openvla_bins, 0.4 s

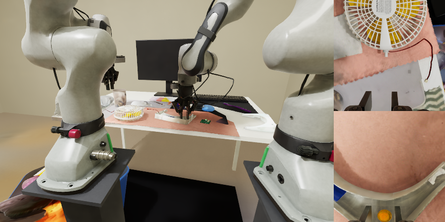R 92 32 830, 0 95 32, 97 -7 22, 30. L -324 -134 897, 0 94 33, -49 29 -82, 26. Camera 333, 0 -94 -33

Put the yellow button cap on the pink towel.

128 139 132 128 128 128 89 128 128 128 128 128 128 76
